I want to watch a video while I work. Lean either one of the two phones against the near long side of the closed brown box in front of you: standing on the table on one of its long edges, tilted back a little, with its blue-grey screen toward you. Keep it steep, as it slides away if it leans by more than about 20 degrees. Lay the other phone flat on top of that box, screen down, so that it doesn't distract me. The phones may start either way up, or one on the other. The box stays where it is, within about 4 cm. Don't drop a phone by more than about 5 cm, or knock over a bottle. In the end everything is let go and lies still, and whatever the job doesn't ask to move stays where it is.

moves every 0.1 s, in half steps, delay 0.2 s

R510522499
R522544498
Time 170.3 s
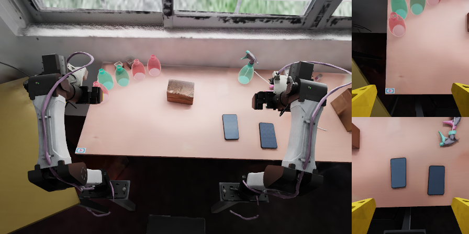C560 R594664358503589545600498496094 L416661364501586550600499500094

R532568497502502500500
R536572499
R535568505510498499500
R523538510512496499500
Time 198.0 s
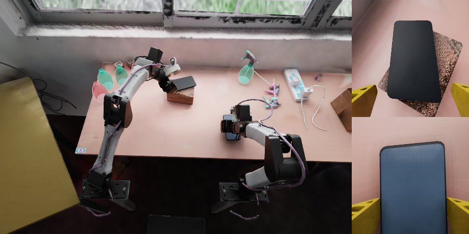C560 R576731370502586551600498500077 L500705423562575525539498408093

R423444514536450501490 L518492400440498483460
R421440516538450501490 L524488400440498481475
R418432523542448503490 L526476402442498479495
R416426527546448504490 L530466403444498476500
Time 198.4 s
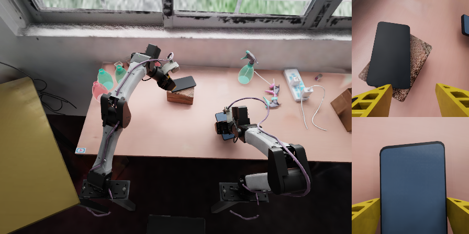C560 R566726369490581558598496522077 L500700412566574510540476411053

R416424527548448504490 L534464403446498474500
R414422525549448506490 L534464401446500474500
R412420523549446506490 L534464401446498474500
R412418523549446508490 L535462407446498474500
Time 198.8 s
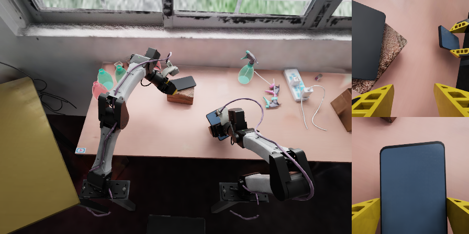C560 R557723368476574563590492544077 L502698400572569494540451422050

R409416519549446508490 L535462409446498474500
R409416517549446508490 L532462427456500475500
R413418515547448508490 L527468442464500479500
R431428516541458509490 L523472462477500484500
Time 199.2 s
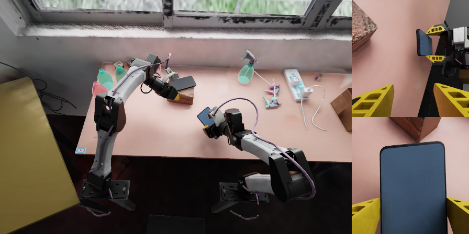C560 R546719369460565565577485562077 L505695387578559479537430439050

R439436513537464507490 L518476476487502487500
R443440513533468507490 L517478485493502489500
R445440510531468508490 L515482487495502490500
R449442510529472510490 L513484487495504492500
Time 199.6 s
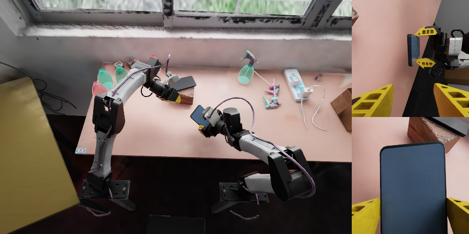C560 R539715369448557564564477573077 L506693383581553475534422448050

R455440514527476510490 L513484489497504492500
R455438514527478510490 L513484489497504492500
R455438514527478510490 L511486491498504494500
R455436514527478510490 L507490493
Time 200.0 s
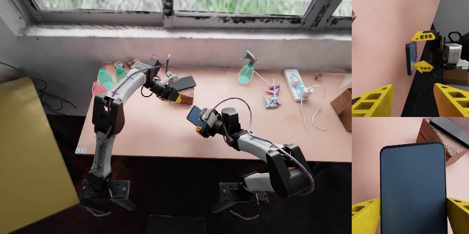C560 R535715368442554561557473578077 L507693382582551474533421449050

R457436515527480512490 L502492498
R463434517525484512490
R467436519523488512490
R471438518521490510490
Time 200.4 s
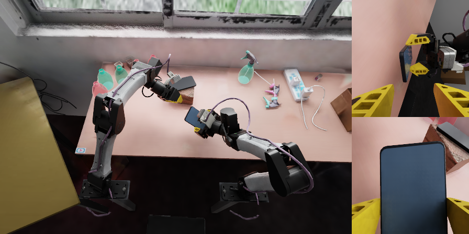C560 R533714368439553559551470580077 L508691381583549473531420449050

R471438518519490511490 L498504502
R473440518519490511490 L498504502
R473440518519492513490 L498504502
R477446516517492511490 L498504502
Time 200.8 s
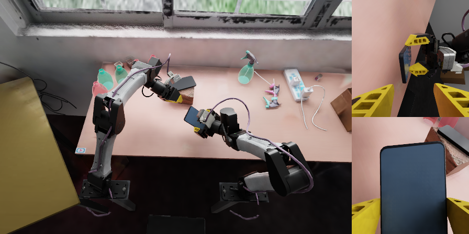C560 R532714368438552559550469581077 L508690381583549472531419449050

R485462511513496507490 L498504502
R493476507506498504490 L500504502
R498488502 L500504502
R500494500 L500504502
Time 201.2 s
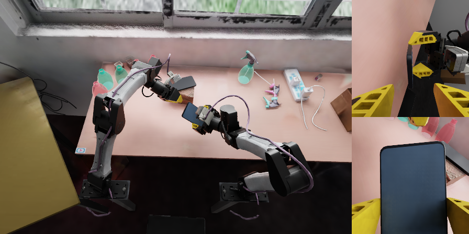C560 R529708370434545560549466580077 L508690381583549472530420449050

L500504502
L500504502
L500504502
L500504502
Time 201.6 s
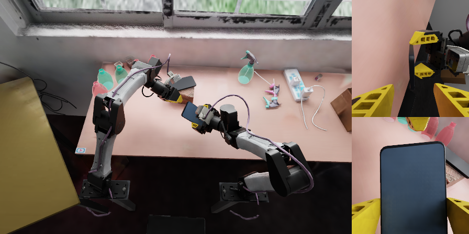C560 R528707370433544560549465580077 L508690381583549472530420449050

R502504500 L500504502
R502504500 L500504502
R502504500 L500504502
R502504500 L500506500
R502504500 L500506500
L498506502
L498506500
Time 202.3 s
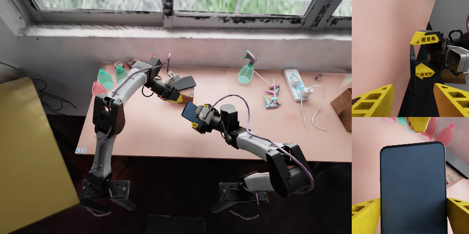C560 R528706370433544560549465580077 L508690381583549473530420449050

L500506500
L500506500
L500506500
L515514493500502500500
L531524487502502498500
L529524488
L533518485
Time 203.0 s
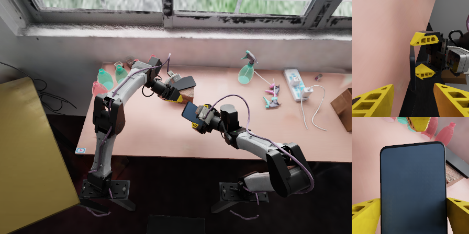C560 R529707370433544560549465580077 L509691381583549473530420448050

L531502491
L529502492
L527498492
L523494492
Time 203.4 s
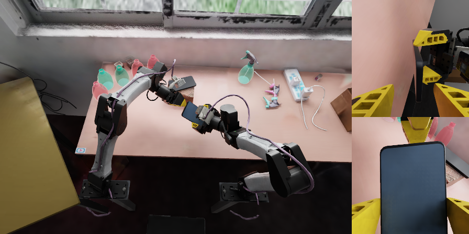C560 R529707370433544560549465580077 L513696379583548471529419448050

L516490495
L514492495
L515492493
L517492491
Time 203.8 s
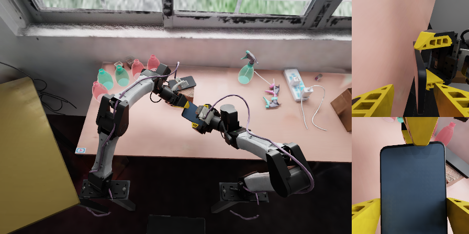C560 R529707370433544560549465580077 L517698378583548471529419448050

L515490489
L509488493
L504486496
L502484496
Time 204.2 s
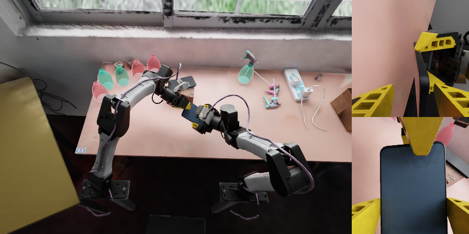C560 R529707370433544560549465580077 L519700377583548471529419449050

L502484496
L502484494502500500460
L502482494504500500460
L502482494504500500469
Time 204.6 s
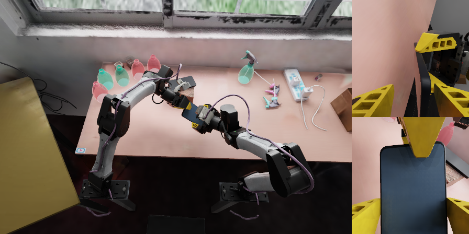C560 R529707370433544560549465580077 L519700377583548471529419449040

R498496500 L494492502502498502489
L496494502504500500491
L496496502502500500491
L498496502502500498491
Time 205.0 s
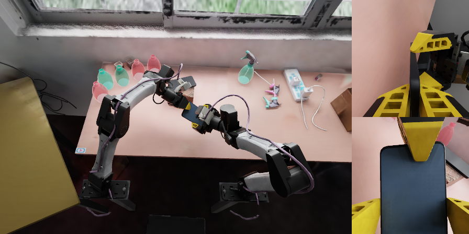C560 R528707370433544560549465580077 L520698376583549471529420448009

L498496502
L498496502
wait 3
R502500500500500502518
R502500500500500502518
R502502500500500502516
R502506496 L502494498
R502510496 L506492496
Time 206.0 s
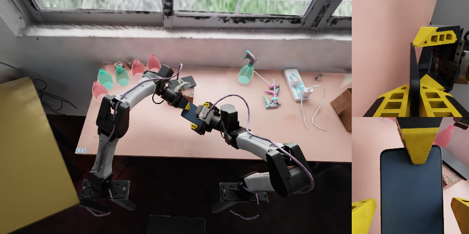C560 R528706371433543561549464580093 L519699377582550472530420448009

R502512496 L506492496
R519502480 L499492488506502498491
R535490465496500496500 L493492483514502497491
R542490452488490497500 L480490472528504498491
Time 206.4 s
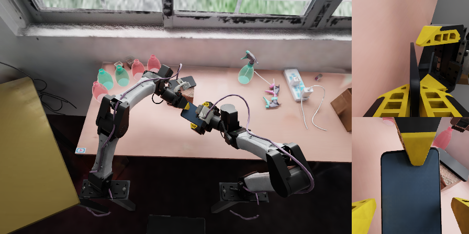C560 R528705371432542561549464579093 L519699377582550473531421447009

R542502445479476494500 L470488470540504497491
R520532452467462493460 L466488471550504496491
R497540460463452495460 L464490475556504496491
R479538466464446499475 L466494479560504495491
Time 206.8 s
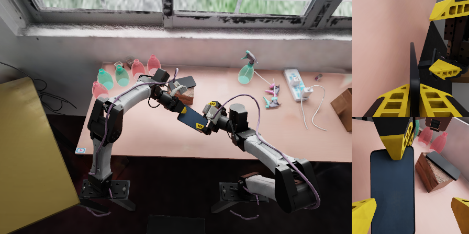C560 R535699367430541559547465581084 L514698370582552476529426440009

R477540464464446501495 L467496483560504497491
R479538462464446503500 L467496487562504497491
R481534459464446503500 L465496489562504497491
R483530459464446505500 L465496489562502497491
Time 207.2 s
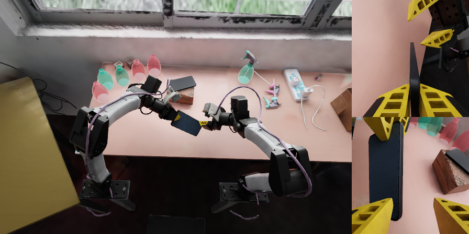C560 R533702366420548536528477593050 L507697362583555487526442423009

R487528457464450505500 L467496493558502497491
R490524455468460505500 L478494504546500498491
R494522452470466504500 L483494511542500499491
R496518454472470504500 L485496513536498499491
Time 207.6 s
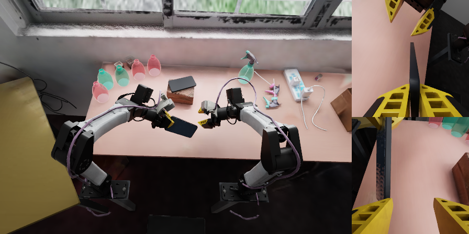C560 R530705366414551510505489599050 L500696355583555498523463410009

R497516460472472504500 L483500509532498499491
R497514464474476504500 L487498509530498500491
R497512464474480504500 L489496513526498500491
R497510462474482504500 L491498513524498500491
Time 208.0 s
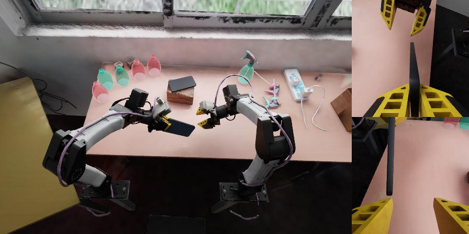C560 R529706365414551496492495600050 L497696353584554505521476405009

R497510464474482504500 L491498513524498500491
R497510466474482504500 L489498511524496500491
R497508468476486504500 L493498515520496498491
R499506468478490504500 L497498518516496499491
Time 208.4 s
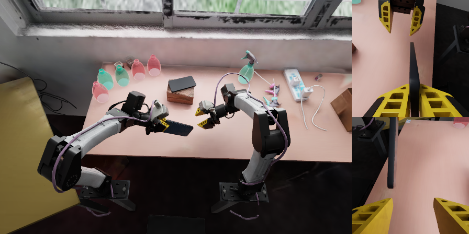C560 R529707364414550487484499599050 L495696351584553508520484403009

R499504468480494504500 L502498524512496499491
R500504472480496502500 L502500522510496501491
R498504474480496502500 L502500522508496501491
R500504478482498501500 L502500522508494501491
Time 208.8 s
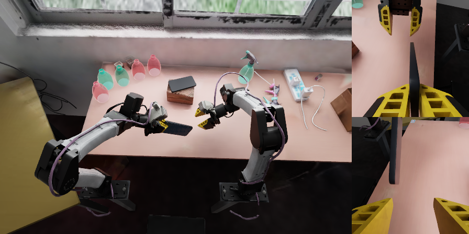C560 R529708363415549483481500598050 L494695350584553510519488403009

R499500482486498501500 L502500520506496500491
R499498486490500501500 L503502516
R499498492 L503504510
R500500496 L502506504
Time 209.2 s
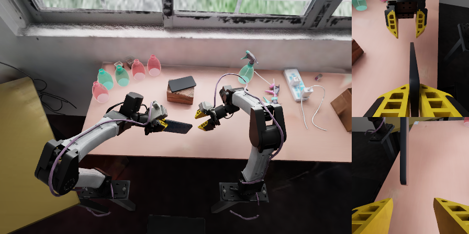C560 R529708361414547479480506598050 L494695352584552513521491403009

L502504502
hold
hold
hold
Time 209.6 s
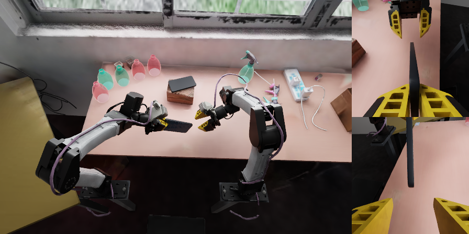C560 R529708360414546478480508598050 L494695353584552514521492403009

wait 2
R483504493504500496500
R469504486507502493500
R471504486507502493500
R475502494510504495500
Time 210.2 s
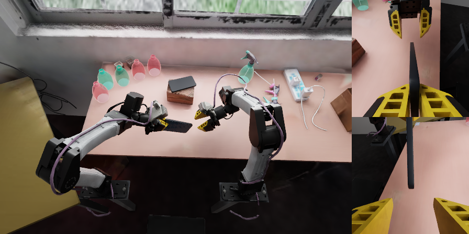C560 R527708359414547477479509597050 L494696353584552514521492403009

R481504508512506497500
R483510507510504497500
R480510504510502497500
R483504507512504497500
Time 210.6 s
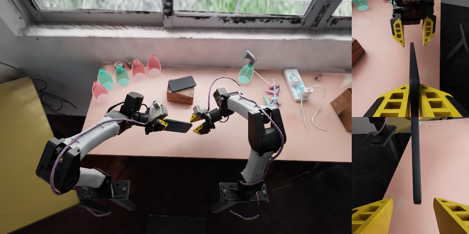C560 R522710356415547477479510597050 L494696353584552514521492403009

R491504507510504497500
R491502507510504497500
R491500507512504497500
R488502505512502497500
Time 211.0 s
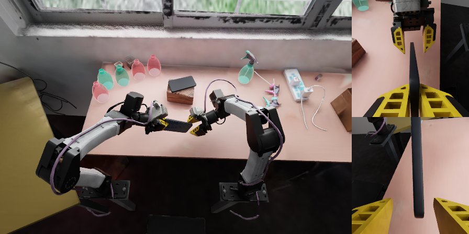C560 R519712356415547477479510597050 L494695353584552514521492403009

R492500505512502497500
R497496508512502497500
R503496510510504497500
R503496508510504497500
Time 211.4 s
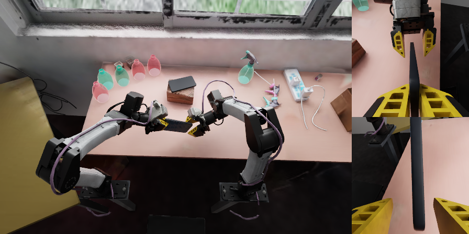C560 R517713355415547477479510597050 L494695354584552514521492403009

R504496506510502497500
R504494506510502497460
R502494506510502497460
R502496506508502497469
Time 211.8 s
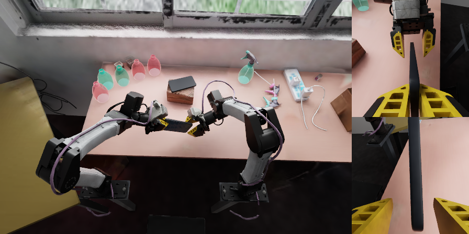C560 R517713356415548478480509597041 L494695354584552514521492403009

R502500502504500498489
R502500502502500500492
R500502502502500500492
R500502502502500500492
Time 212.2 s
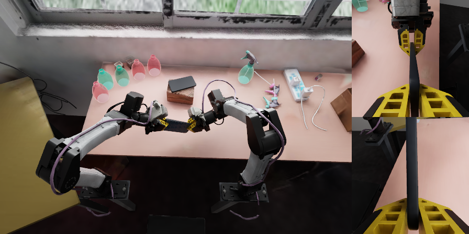C560 R517712356415549480481507598009 L494695353585552513520492402009

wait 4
L498500500500498502540
L498500500500498502540
L498502500500498502530
R496488498498498506492 L496508498
R496486498498498506492 L496510496
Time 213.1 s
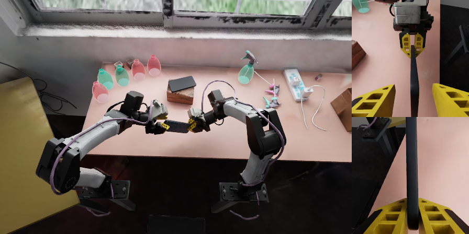C560 R518714357417552481481506598009 L495694354585551514521492403047

R496486498496498506492 L496508496
R496486498496498506492 L496508494
R494486498496500506492 L496508494
R518482501496502502492 L481498491
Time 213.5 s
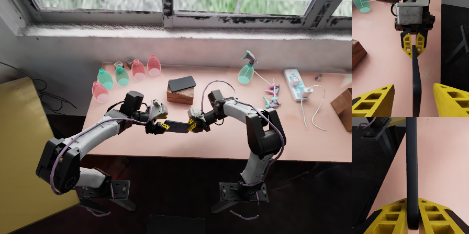C560 R518714356417552481481505598009 L495694354584552515522492403049

R544480502496506496492 L467486489498504500500
R571478504495508490492 L449474484
R589476507495510486492 L438466481498506498500
R593476503496508480492 L438458477498508498500
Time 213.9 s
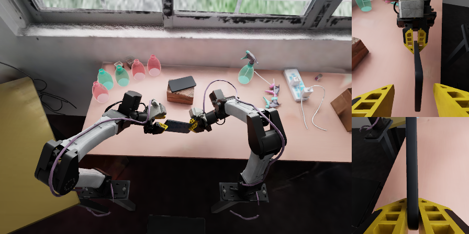C560 R521713357416551481482508598009 L491694354584552516523492403049

R568488493497502482492 L460462477498510498500
R564498503494504474492 L460462473498512498500
R568506517491506469492 L454462472496512496500
R575508532489510465492 L442458473498510496500
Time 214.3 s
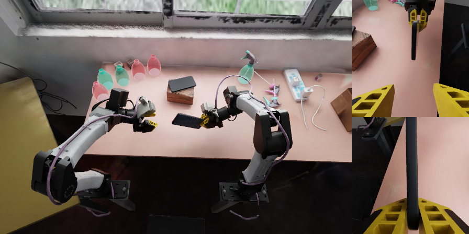C560 R533708360417555486489508599009 L482689354583553517525493403049

R564524551487514463492 L452458474498510496500
R545544559481514459492 L467464468498512496500
R529554562479514460492 L476472470496512494500
R509556563479516462492 L486480473496510494500
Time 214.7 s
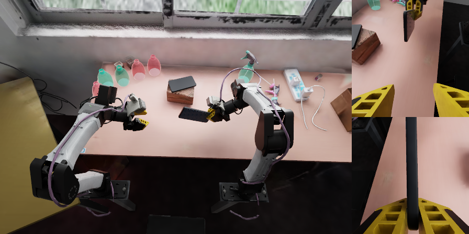C560 R541706368423564492496507600009 L473684353582554518525493403049

R491554563481516465492 L496484478496510494500
R479556564481516467492 L505486484498508494500
R486548545486512473492 L505484488499508492500
R486548545488514475492 L505484492499506492500
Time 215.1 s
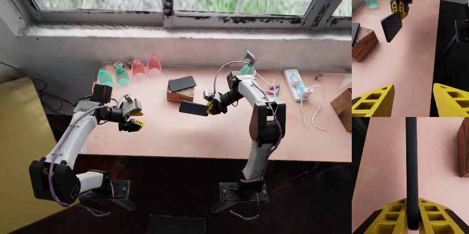C560 R541710380432573493502512599009 L470683351582555515523492403049

R485546541488514477492 L505484492499506492500
R480544548490512479492 L506486494500504494500
R479544542492510481492 L504492498
R487542533492510481492
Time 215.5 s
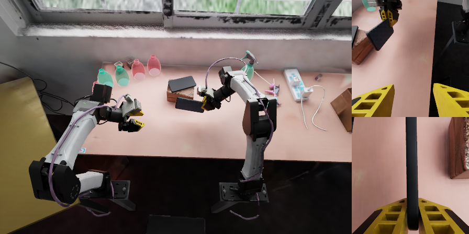C560 R536714388437577493508515599009 L470681350584553514521492403049

R492538527493508483492
R496536524493508483492
R499534518493508485492
R501534512493506485492
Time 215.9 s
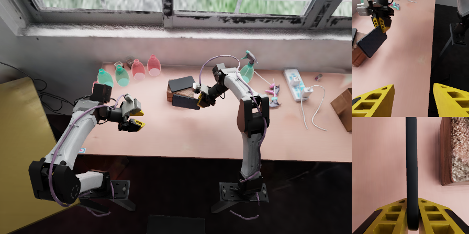C560 R532716394440579494511516598009 L471680349585552513520492402049

R499534510493506485492
R499534514495504484492
R499534514495504484492
R503532508495504486492
